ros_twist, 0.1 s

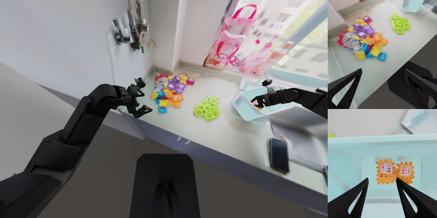R 543 -542 68, 35 10 -93, 26 -96 -1, 64. L 470 108 163, 34 -63 -70, -89 -47 -1, 99. Base. Camera 218 23 531, 51 0 -86, 1 -100 1

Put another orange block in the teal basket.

right_twist: {linear: {x: 0.010, y: -0.019, z: 0.291}, angular: {x: -0.20, y: 0.11, z: 0.14}}
right_gripper: {position: 0.076}
left_twist: {linear: {x: 0.000, y: 0.000, z: 0.000}, angular: {x: 0.00, y: 0.00, z: 0.00}}
left_gripper: {position: 0.099}
cmd_vel: {linear: {x: 0.000, y: 0.000}, angular: {z: 0.00}}
